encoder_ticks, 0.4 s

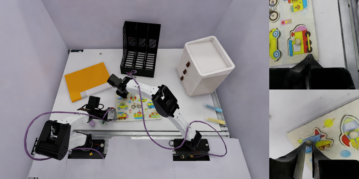R joints 55 137 115 -49 22 81, 338 112 27, 47 2 -88, -44 -86 -25, 12. L joints -14 69 17 -14 55 70, 162 142 25, 4 -85 -52, -99 4 -14, 0. Camera -169 9 957, 51 2 -86, 0 -100 -2
2670,3606,3354,1492,2295,2967,12,1889,2831,2245,1894,2671,2843,0

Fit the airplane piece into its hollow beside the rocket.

2671,3623,3373,1476,2297,2967,0,1890,2832,2240,1879,2638,2838,0
